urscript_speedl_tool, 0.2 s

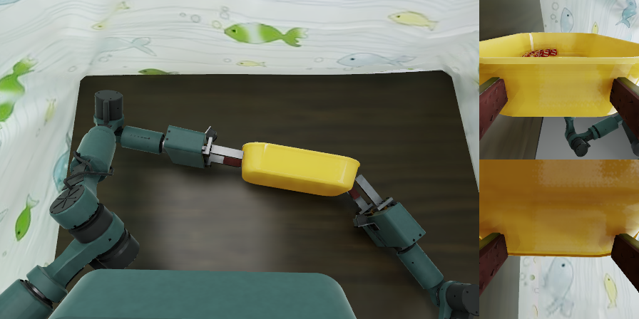R 247 743 190, -59 -9 80, 3 -100 -9, 68. L -7 728 245, 98 7 -18, 5 -99 -9, 67. Camera 839, 0 95 32, 100 0 0

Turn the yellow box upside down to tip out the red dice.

speedl(in_tool([0.000, -0.010, -0.007, 0.12, -0.09, 0.09]), a=5) # right
rq_move(59) # right
speedl(in_tool([0.001, -0.016, 0.006, -0.01, 0.00, -0.12]), a=5) # left
rq_move(59) # left
